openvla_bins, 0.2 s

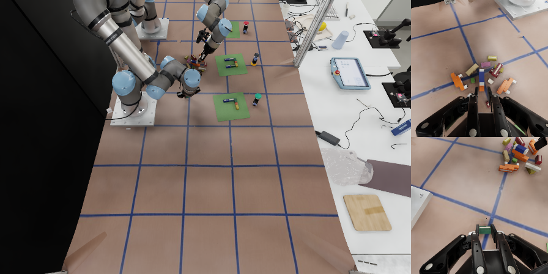R -109 -251 1268, -17 6 98, 94 -30 18, 31. L -35 -508 1369, -46 24 85, 38 -82 44, 25. Camera 1033, 0 -47 -88

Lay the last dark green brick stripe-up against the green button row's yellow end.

128 132 131 161 119 133 88 128 128 128 128 128 128 71
